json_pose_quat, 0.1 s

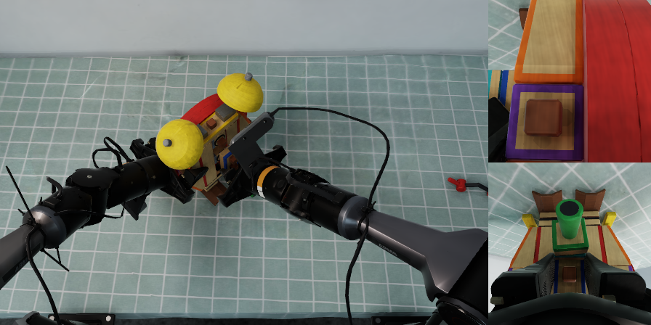R 304 22 118, 49 50 -72, -69 72 3, 31. L 310 104 132, 54 -55 -64, 71 70 -1, 61. Camera -7 -3 852, 40 0 -92, 1 -100 0
{"right": {"position": [0.304, 0.022, 0.118], "rotation": [0.343, -0.342, 0.861, 0.151], "gripper": 0.031}, "left": {"position": [0.310, 0.104, 0.132], "rotation": [0.389, 0.348, 0.836, -0.167], "gripper": 0.061}}

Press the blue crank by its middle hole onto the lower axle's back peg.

{"right": {"position": [0.303, 0.025, 0.117], "rotation": [0.343, -0.347, 0.860, 0.149], "gripper": 0.000}, "left": {"position": [0.308, 0.103, 0.132], "rotation": [0.388, 0.351, 0.835, -0.172], "gripper": 0.020}}
